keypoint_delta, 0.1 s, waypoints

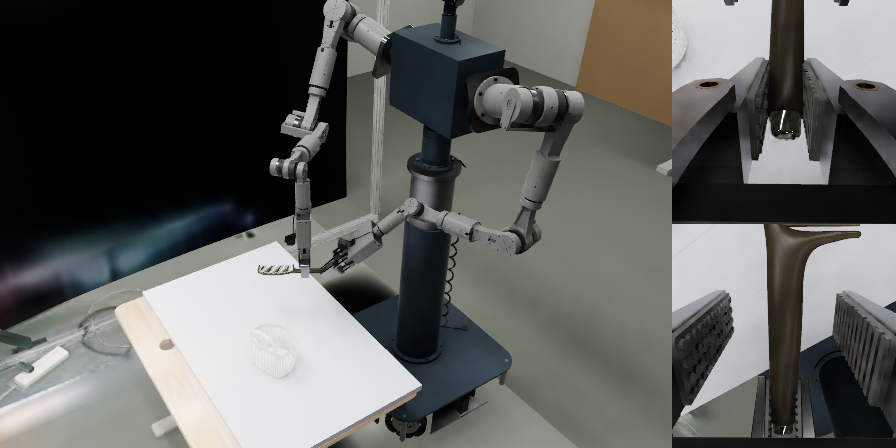R -90 1149 1454, 0 100 0, -3 0 100, 51. L -28 1163 1455, -73 68 -2, -3 1 100, 15. Base. Camera 1327, 0 56 83, 100 0 0

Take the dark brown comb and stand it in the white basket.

R498464514498501496497501505 L500500500501500484500500514 B500500501
